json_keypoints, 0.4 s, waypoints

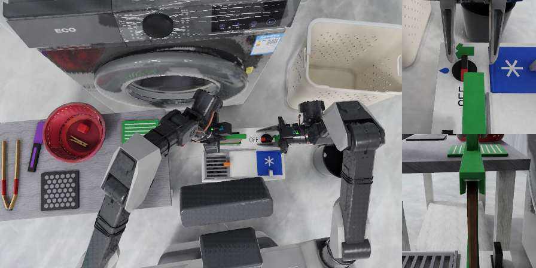R 329 -191 397, 10 90 -42, 99 -11 1, 32. L 342 -62 471, -5 -51 -86, -99 11 -1, 9. Camera 196 25 1400, 17 -2 -99, -14 -99 0
{"right": {"points": [317.0, -299.5, 447.9, 303.3, -188.5, 397.3, 354.9, -194.1, 397.6]}, "left": {"points": [348.0, -0.7, 573.5, 327.8, -60.6, 470.5, 356.8, -63.8, 470.8]}}

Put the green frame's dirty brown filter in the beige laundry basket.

{"right": {"points": [323.7, -244.5, 447.2, 310.3, -133.6, 396.6, 360.8, -138.9, 396.9]}, "left": {"points": [347.8, 0.3, 575.4, 331.9, -59.4, 472.1, 351.7, -61.6, 472.2]}}
